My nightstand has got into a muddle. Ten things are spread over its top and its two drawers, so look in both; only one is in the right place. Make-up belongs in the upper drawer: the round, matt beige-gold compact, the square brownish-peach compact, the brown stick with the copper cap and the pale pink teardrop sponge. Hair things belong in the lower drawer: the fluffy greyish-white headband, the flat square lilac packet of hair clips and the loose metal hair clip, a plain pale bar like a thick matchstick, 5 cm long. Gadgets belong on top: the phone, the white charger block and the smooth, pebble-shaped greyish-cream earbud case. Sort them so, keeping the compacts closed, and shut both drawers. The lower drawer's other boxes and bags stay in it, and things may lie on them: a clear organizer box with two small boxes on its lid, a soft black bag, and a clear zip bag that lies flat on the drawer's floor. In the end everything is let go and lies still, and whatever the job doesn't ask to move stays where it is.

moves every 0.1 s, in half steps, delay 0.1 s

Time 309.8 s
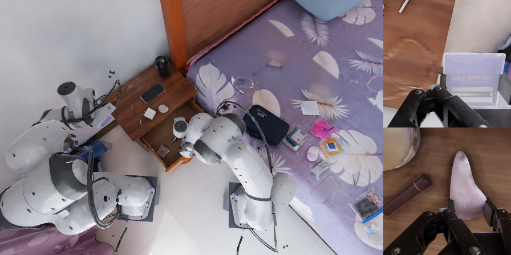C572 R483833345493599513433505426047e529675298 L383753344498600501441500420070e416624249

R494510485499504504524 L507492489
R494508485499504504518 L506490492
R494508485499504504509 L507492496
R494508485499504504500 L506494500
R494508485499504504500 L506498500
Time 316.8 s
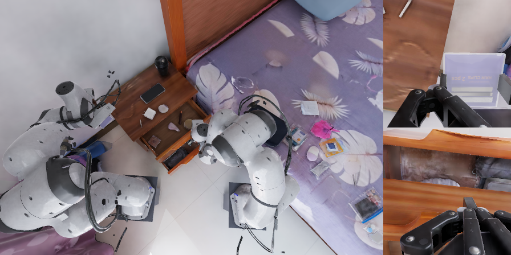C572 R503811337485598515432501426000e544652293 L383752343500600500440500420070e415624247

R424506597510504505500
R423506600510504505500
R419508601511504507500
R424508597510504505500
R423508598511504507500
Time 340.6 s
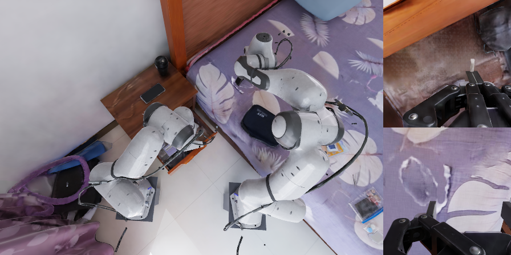C572 R579755409499600500431500428089e593645298 L501856337498600498403498474004e482687313

L544600516505496494496
L536578516505496494496
L532562516503498495496
L529546512
L528536510
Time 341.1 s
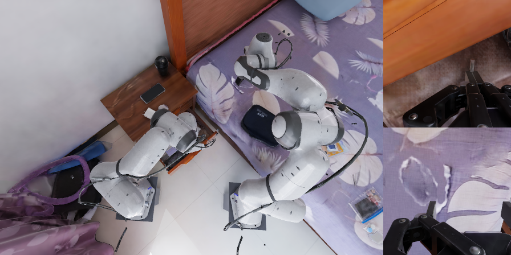C572 R579755409499600500431500428089e593645298 L503868338498600499403498474004e484700313

L526528509
L525524507
L523518508
L523514506
L520514503
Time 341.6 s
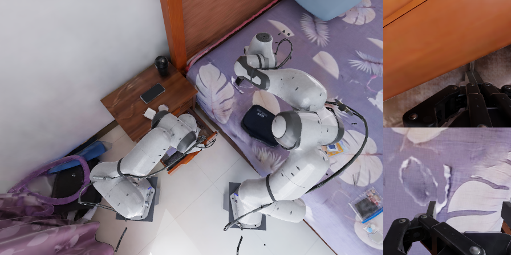C572 R579755409499600500431500428089e593645298 L503872339499600499404498474004e484704313

L519516501
L517516501501498498523
L517514501501498498523
L517514501501498498521
L521516500501498498511
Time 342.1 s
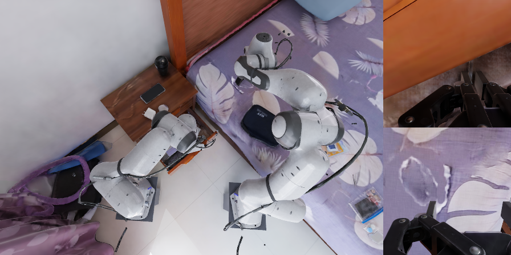C572 R579755409499600500431500428089e593645298 L503872339499600499404498473025e484704313

L521514500
L521514500
L521514500
L521514500
L521514500
L519514501
L519514501
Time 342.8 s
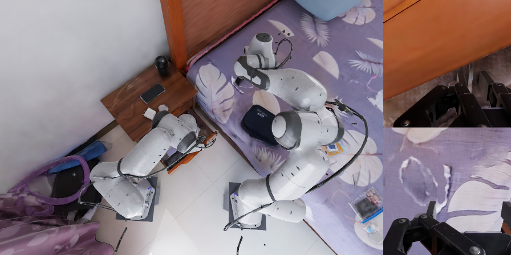C572 R579755409499600500431500428089e593645298 L503872339499600499404498473027e484704313

L516514499
L516514499
L507488494
L497462488
L497414488
L497368488
L503330489
L503354489
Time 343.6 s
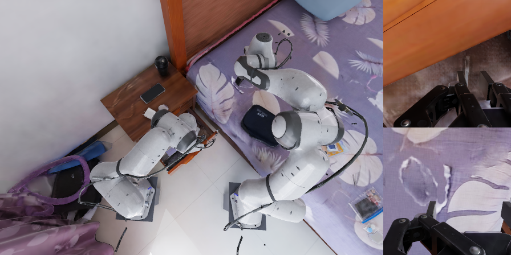C572 R579755409499600500431500428089e593645298 L503863339499600501404500473027e484696312

L501348481
L505356461496500501473
L513354446496500501473
L533362428499500502477
L547370413501500504487
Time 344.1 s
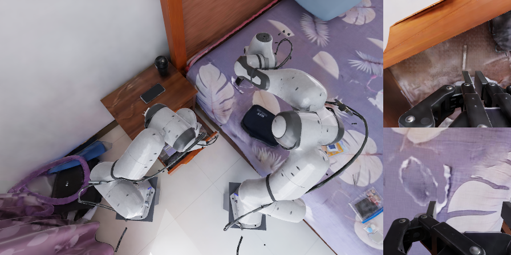C572 R579755409499600500431500428089e593645298 L506842337501600502404501473004e484676306

L551392404502500506500
L546414403502500508500
L539430407502500508500
L521448436502498506500
L519458438502498506500
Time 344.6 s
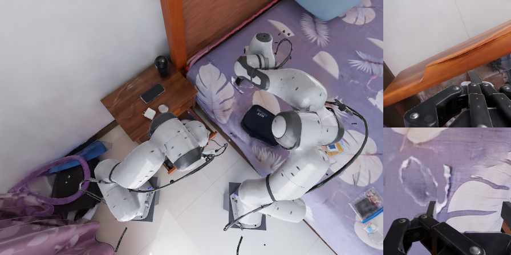C572 R579755409499600500431500428089e593645298 L517829320498600504403499474000e490664289

L523464437504498505500
L522468441504498505500
L527488438
L529508437
L519538453
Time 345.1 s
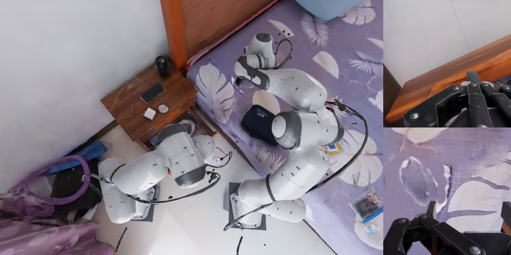C572 R579755409499600500431500428089e593645298 L523828309496600506404498474000e496664279

L512566469
L511578486
L512592499
L515600502
L516590504
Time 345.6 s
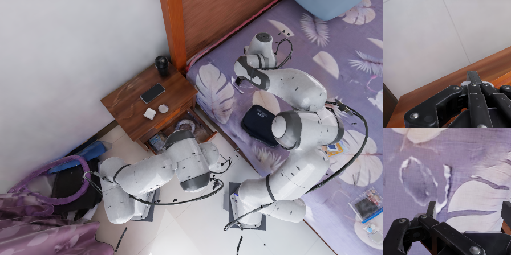C572 R579755409499600500431500428089e593645298 L522842304493600505404495474000e501674277

L516572504
L518554505
L509532516501496498500
L498514528
L486504537504498499500
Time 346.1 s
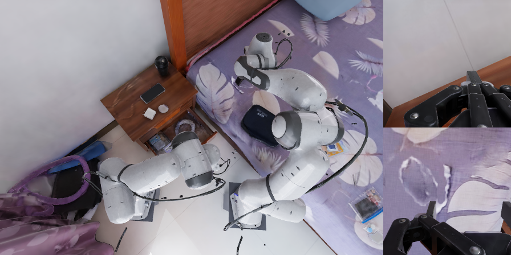C572 R579755409499600500431500428089e593645298 L522851305493600506404495473000e504683279

L476498547
L473496550504500501500
L470496548504502501500
L459496558507504504500
L448496565511506507500
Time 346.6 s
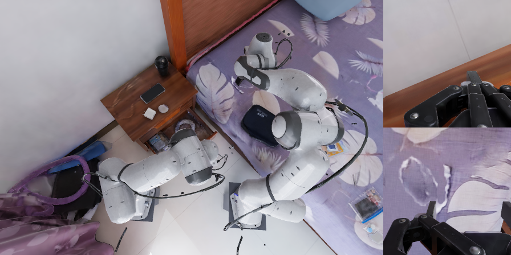C572 R579755409499600500431500428089e593645298 L516851314491599508405494470000e503684282

L450496563511506507500
L440496574514506511500
L434496580516506512500
L439494574515506510500
L435494578516506512500
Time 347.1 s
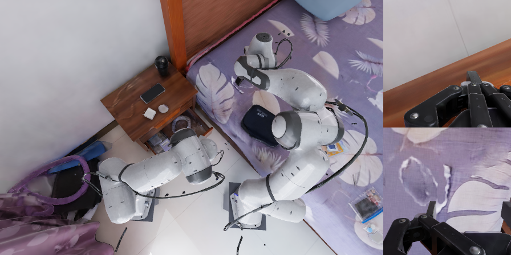C572 R579755409499600500431500428089e593645298 L506851325485598515405490470000e504686283

L432494581516506512500
L439494574516506512500
L435496578516506512500
L433496582517506514500
L439496576516506512500
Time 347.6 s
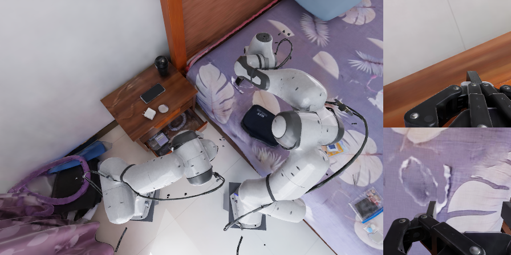C572 R579755409499600500431500428089e593645298 L497851335479595522406487469000e505690282

L436496579517506514500
L433498582517506514500
L439498576514504513500
L436498579517504514500
L433498582517504514500
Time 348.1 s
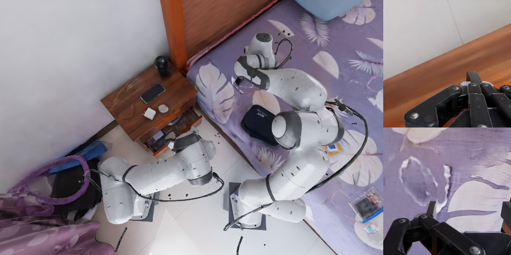C572 R579755409499600500431500428089e593645298 L485851348472591530407482469000e506696281

L439498576516504512500
L440498574514504511500
L442498571511502509500
L458496556508502506500
L463496551506502505500
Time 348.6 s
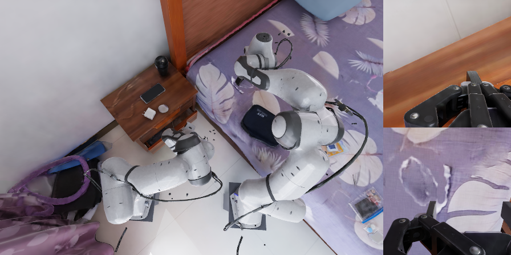C572 R579755409499600500431500428089e593645298 L477852357467587536408479468000e506702282

L466496546
L467496545
L467496545
L469496543
L471496538
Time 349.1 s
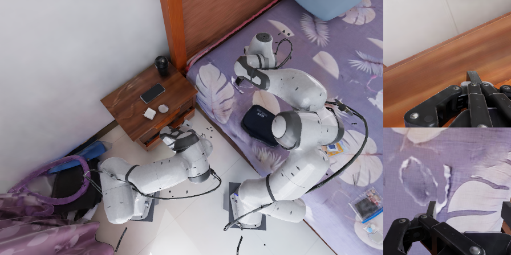C572 R579755409499600500431500428089e593645298 L473852362466587537408478467000e505704285

L475496535
L478496532
L481496527
L481496527
L481496528
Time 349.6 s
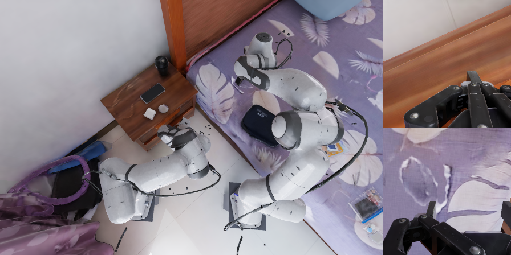C572 R579755409499600500431500428089e593645298 L470852365466587537408478467000e503704288

L483496526
L484496523
L487496520
L489496518
L491496517
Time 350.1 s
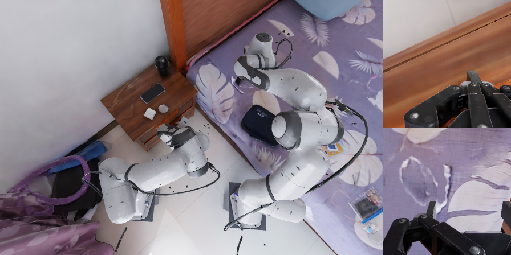C572 R579755409499600500431500428089e593645298 L469852367466587537408478468000e502704289

L492496515
L492496515
L492496515
L492496515
L509494495
L528494475
L545478453502502499540
L561462432502500499540
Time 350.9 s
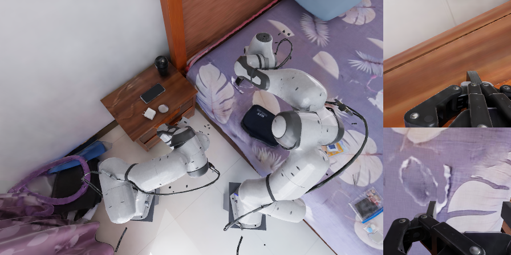C572 R579755409499600500431500428089e593645298 L471852366467587537407478469004e503703287

L571428414502498499540
L571400402500496500540
L548410417498492501540
L524432434496490499540
L501460454494490500540
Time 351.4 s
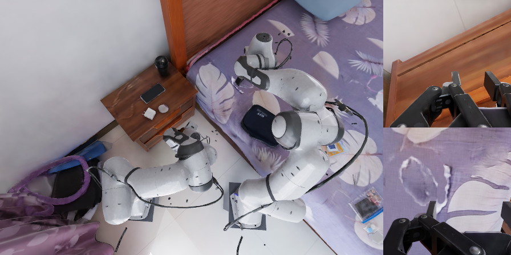C572 R579755409499600500431500428089e593645298 L483841357469586541406479472050e508697274

L488478468494490500539
L488488474494490500530
L495492474494492500521
L499492475496492499512
L501492475496492499500
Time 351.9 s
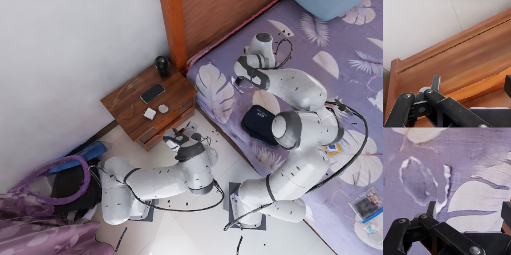C572 R579755409499600500431500428089e593645298 L482840356468586540407478471089e508694272

L501492475496492499500
L501492475496492499500
L501492475496492499500
L503492474496492499500
L503492476496494499500
L504492478
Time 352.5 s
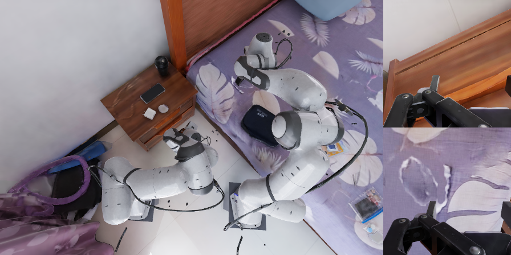C572 R579755409499600500431500428089e593645298 L482839355467586539407478469089e508693272

L503494482
L501496483
L502498485
L504498484
L504498484
L504498484
L504498484
L504498484
L504498484
L504498486
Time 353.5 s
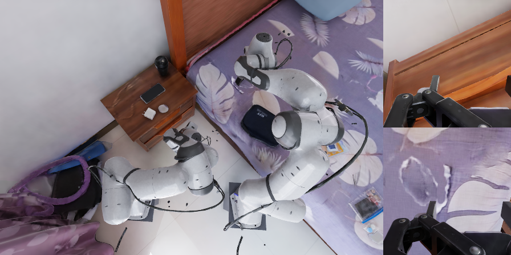C572 R579755409499600500431500428089e593645298 L481839354466586538408478469089e508692272

L503498489
L502498493
hold
hold
hold
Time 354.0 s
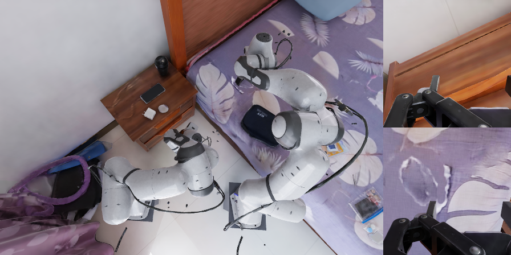C572 R579755409499600500431500428089e593645298 L482838353467586538408478469089e508691271

hold
hold
hold
hold
hold
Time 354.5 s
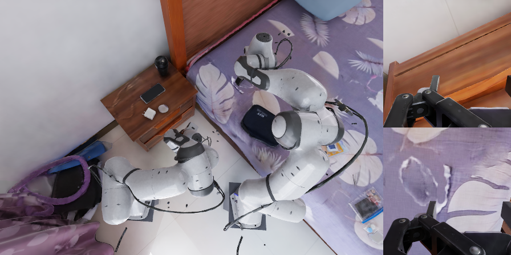C572 R579755409499600500431500428089e593645298 L482838353467586538408478469089e508691271

hold
hold
hold
hold
hold
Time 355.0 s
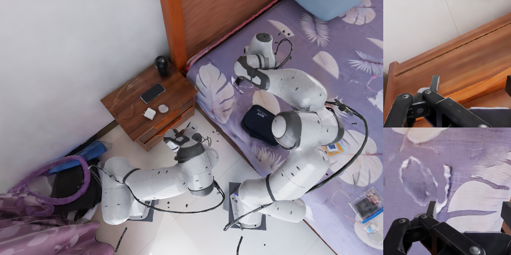C572 R579755409499600500431500428089e593645298 L482838353466586538408478468089e508691271

hold
hold
hold
hold
hold
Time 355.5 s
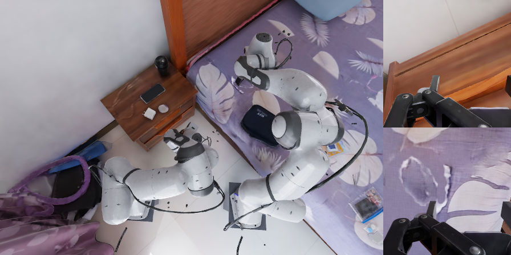C572 R579755409499600500431500428089e593645298 L482838353466586538408478468089e508691271

done
